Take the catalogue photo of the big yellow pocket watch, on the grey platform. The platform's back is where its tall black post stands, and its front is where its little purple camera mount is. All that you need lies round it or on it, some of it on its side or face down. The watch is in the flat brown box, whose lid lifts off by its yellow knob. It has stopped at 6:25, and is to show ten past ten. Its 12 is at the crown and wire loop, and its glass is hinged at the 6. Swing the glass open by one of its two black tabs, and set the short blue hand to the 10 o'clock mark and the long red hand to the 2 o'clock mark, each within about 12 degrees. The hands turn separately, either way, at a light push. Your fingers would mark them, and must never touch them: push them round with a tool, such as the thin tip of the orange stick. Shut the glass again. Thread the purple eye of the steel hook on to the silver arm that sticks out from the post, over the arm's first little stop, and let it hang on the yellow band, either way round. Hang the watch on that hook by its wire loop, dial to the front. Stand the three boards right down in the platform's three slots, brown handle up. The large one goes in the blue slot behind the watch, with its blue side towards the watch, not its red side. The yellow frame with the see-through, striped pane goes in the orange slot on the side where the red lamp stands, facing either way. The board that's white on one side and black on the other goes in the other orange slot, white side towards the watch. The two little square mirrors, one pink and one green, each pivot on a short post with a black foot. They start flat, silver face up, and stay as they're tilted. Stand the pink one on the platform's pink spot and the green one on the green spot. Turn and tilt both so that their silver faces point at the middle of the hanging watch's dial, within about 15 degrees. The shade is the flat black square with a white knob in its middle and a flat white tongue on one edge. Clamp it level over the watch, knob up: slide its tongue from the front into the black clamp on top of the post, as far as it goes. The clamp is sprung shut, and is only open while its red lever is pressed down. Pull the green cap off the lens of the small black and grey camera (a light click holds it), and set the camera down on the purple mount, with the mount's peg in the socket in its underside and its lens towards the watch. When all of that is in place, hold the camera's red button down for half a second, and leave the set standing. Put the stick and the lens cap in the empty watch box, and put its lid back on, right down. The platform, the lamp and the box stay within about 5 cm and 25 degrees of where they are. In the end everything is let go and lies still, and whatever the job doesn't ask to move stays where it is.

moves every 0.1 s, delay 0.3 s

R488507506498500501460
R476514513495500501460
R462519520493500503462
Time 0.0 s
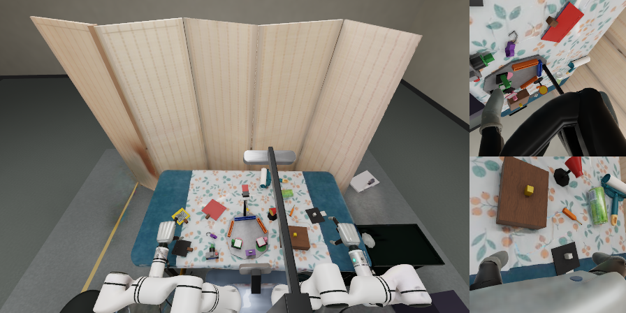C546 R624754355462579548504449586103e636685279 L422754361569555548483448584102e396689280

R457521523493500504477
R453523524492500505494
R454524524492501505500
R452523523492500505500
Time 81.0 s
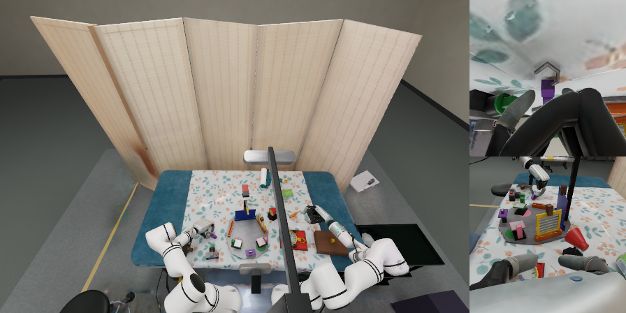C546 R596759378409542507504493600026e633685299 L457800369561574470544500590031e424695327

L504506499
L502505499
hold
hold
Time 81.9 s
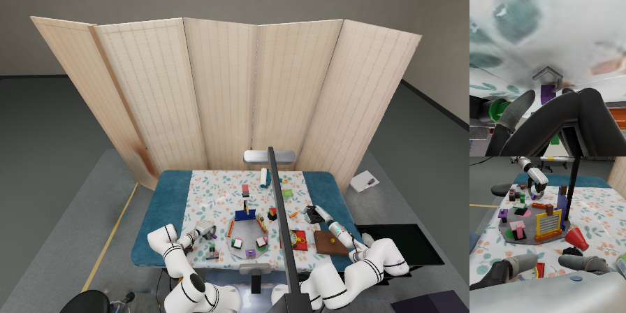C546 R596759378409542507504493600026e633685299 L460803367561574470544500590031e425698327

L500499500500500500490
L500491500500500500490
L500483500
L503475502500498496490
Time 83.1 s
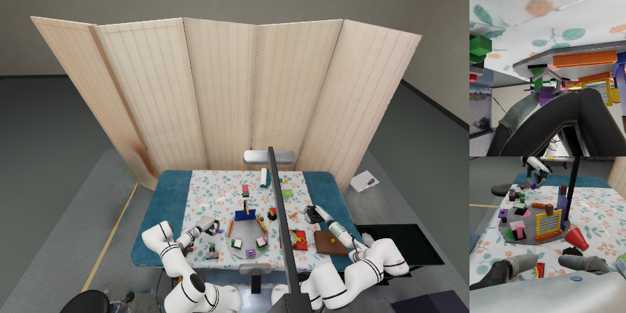C546 R596759378409542507504493600026e633685299 L471784368583550476532493595015e422691327

L535473499495492476490
L535473499495492476490
L534473500496492477490e500523491
L535472499495492475490e502526491
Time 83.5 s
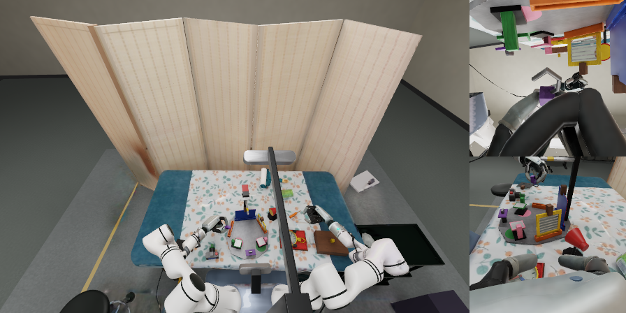C546 R596759378409542507504493600026e633685299 L486773368597517484518490598015e422697325

L535473499495491475490
L534474499495492477490
L532474499495493477490
L527478500496493480490
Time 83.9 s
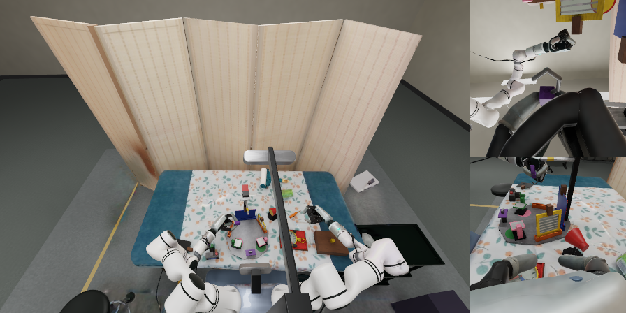C546 R596759378409542507504493600026e633685299 L500761369598482495504492600015e423706322

L524482500496494483490
L512490501498497491490
L503496500
L498499501
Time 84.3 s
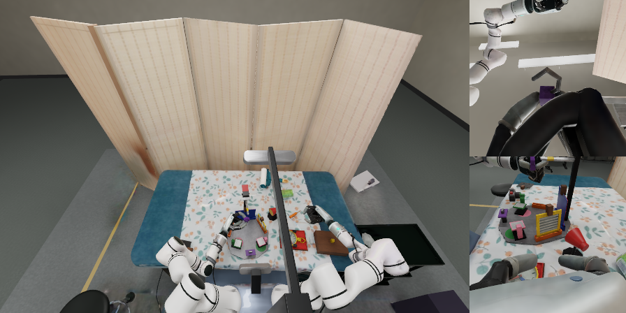C546 R596759378409542507504493600026e633685299 L513752369589454506492498600015e429717320

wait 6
L500501503499500501490
L500502506498501501490
L501502506
L501501507499501501490
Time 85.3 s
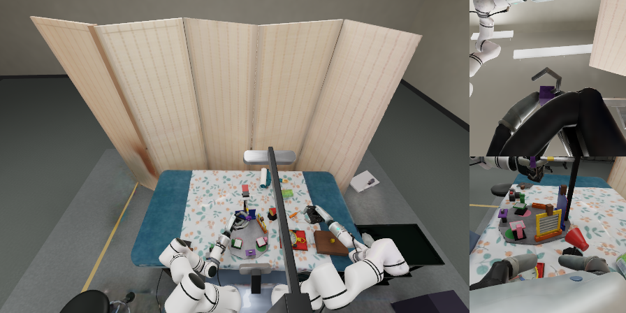C546 R596759378409542507504493600027e633685299 L514750370586450508491500600015e431719320

L500500507
L500500507
L501501507
L501500508
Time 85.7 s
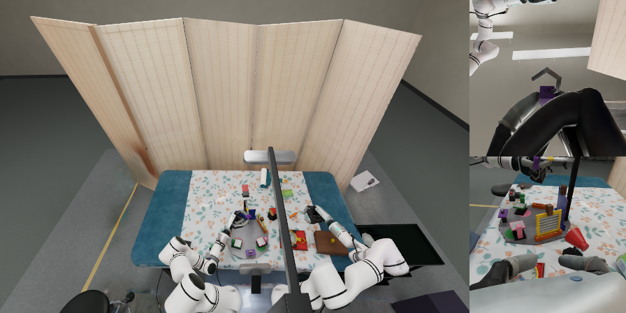C546 R596759378409542507504493600027e633685299 L514751372587451508492502600015e431717321

L500499507
L500500507
L500500507
L501500507
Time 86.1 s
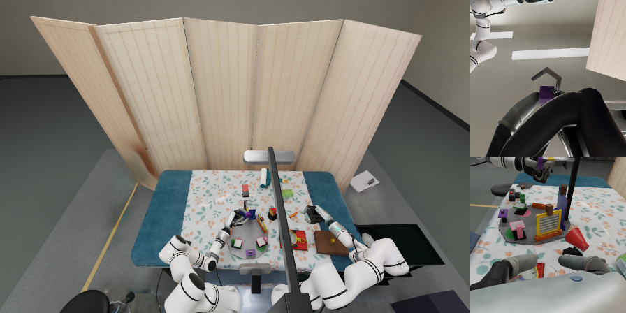C546 R596759378409542507504493600027e633685299 L514751375587451508492502600015e431716322

L501500508
L500500508
L500500507
L500500507
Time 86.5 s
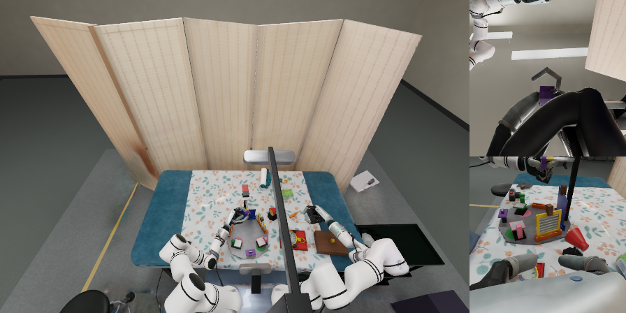C546 R596759378409542507504493600027e633685299 L513751378587451508492502600015e431715323

L501500507
L500500507
L500503504
L501506502
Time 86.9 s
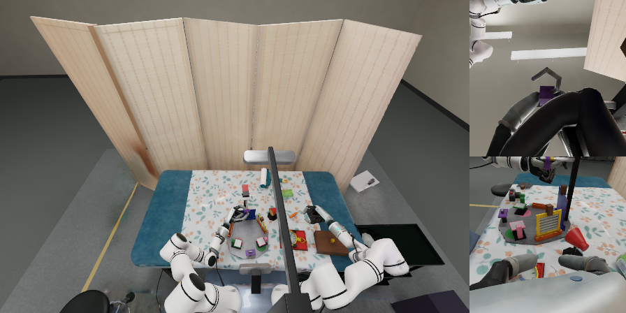C546 R596759378409542507504493600027e633685299 L513751380587451508492502600015e432715323

L502507500
L502505499
L501503499
L502502498
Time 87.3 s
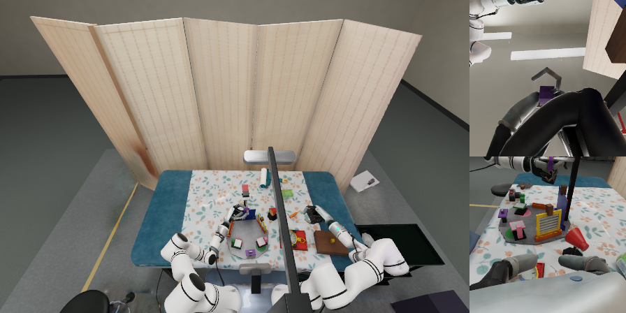C546 R596759378409542507504493600027e633685299 L513752382587451508492501600015e433715324

L502502498
L501501499
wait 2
R499509496498501493508 L501501499500500500524
R498517491497502486508 L501501499500500500524
R498519488496503485506 L500500500500500500515
R498519488495504485500 L500500500500500500505
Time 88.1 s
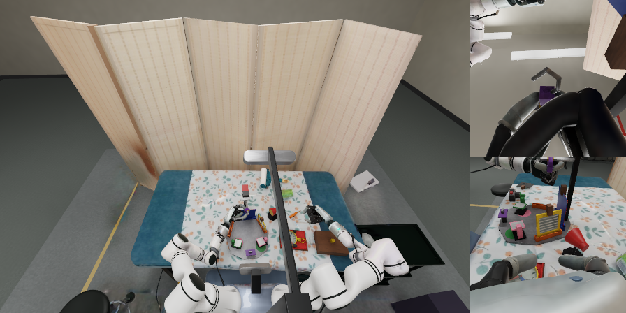C546 R596760377411544506504493600027e633684299 L513753382587451508492502600015e433716323

R497518489495504486500 L492504500
R497517489496504487500 L485508500
R497518489496504486500 L475509500
R496519489496504486500 L470507499501500502500
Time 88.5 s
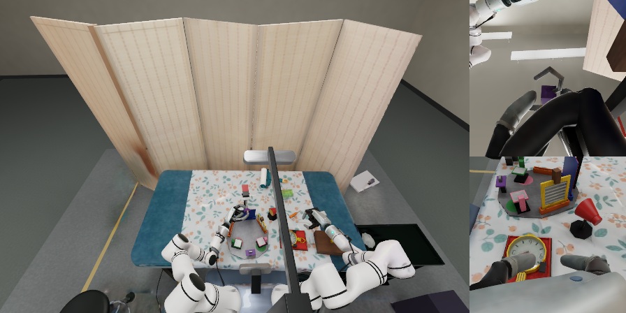C546 R596769373425566507505495600031e634681296 L513753382587451508492502600028e433716323

R494521488496504485500 L458501499502498505500
R494523487496505483500 L450494498502498506500
R493525486495505482500 L445490498502498506500
R493526486495505481500 L445490498503498507500
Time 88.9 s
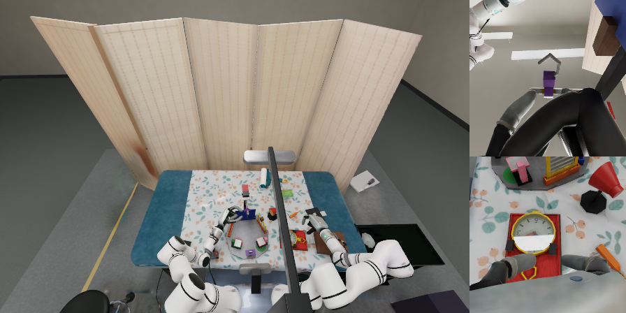C546 R596777368445583506508498600031e633683298 L503757381587452508492502600028e428715321

R493520489497504486500 L446489498503497507500
R494515491498503491500 L446489497502497506500
R498511494498502493500 L446489497502498506500
R497509495498502494500 L445490497503498507500
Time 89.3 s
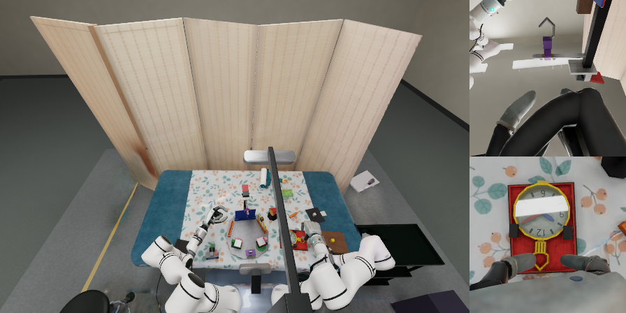C546 R595787363472596504514500599031e629694305 L481753379591460509489498599028e417706317

R499504498499501496500 L446489498503498507500e481481482
L446489497502497507500e482483482
L446489498502497508500
L447490497503498507500
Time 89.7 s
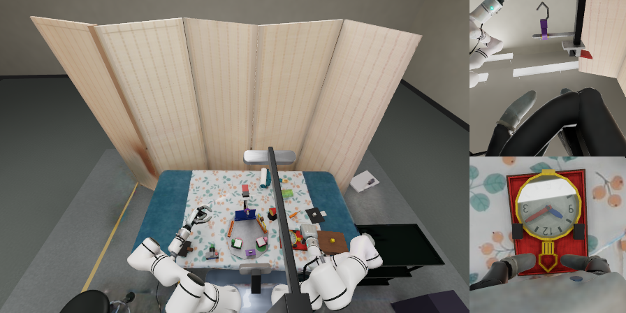C546 R594792360482598503516500599031e625702309 L459749377594467511486495599028e409698311

L457492498502499506500
L467494498501499505500
L484496499501499503500
L495499499
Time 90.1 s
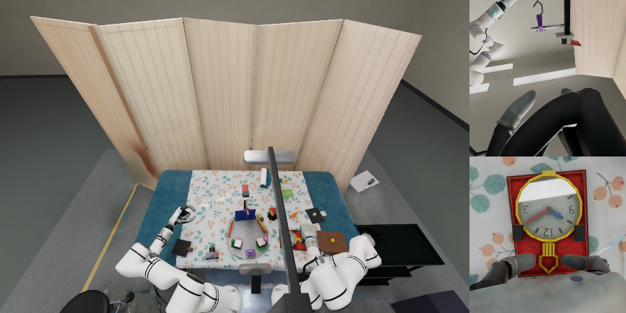C546 R594792360483598502517500599031e625702309 L438745375596475514483491598028e404693305

hold
hold
hold
R499507500
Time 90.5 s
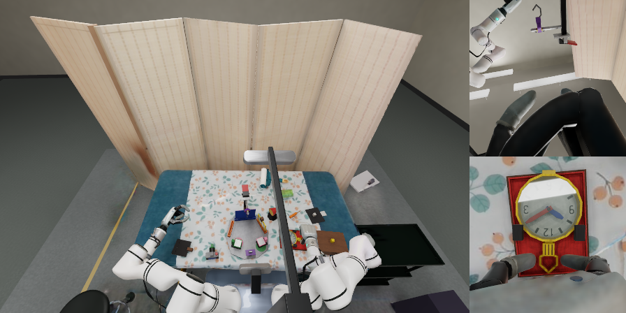C546 R594792360483598502517500599031e624703309 L432744375597479515483490598028e403691304

R498513500501500500500
R496514500
R496512499
R497507500
R497506500
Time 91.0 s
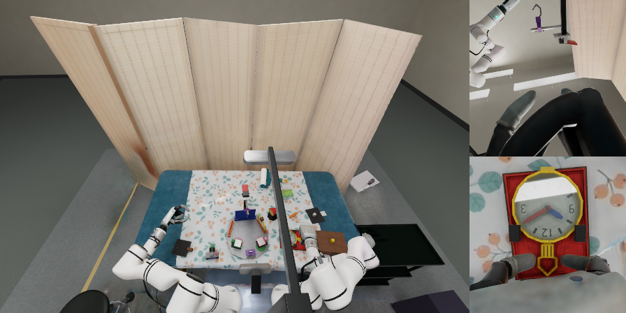C546 R594795361483599503517500599031e624705309 L432744375597479515483490598028e403691303

R498507500
R497507500
R497507499
R497507500
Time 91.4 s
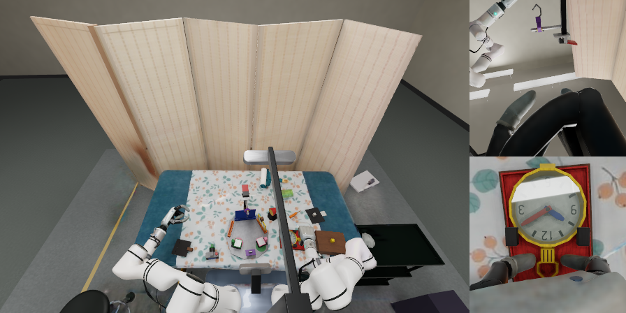C546 R594798361483599503517499599031e622708309 L432744375597479515483490598028e403691303

R498504499
R498501500
hold
hold
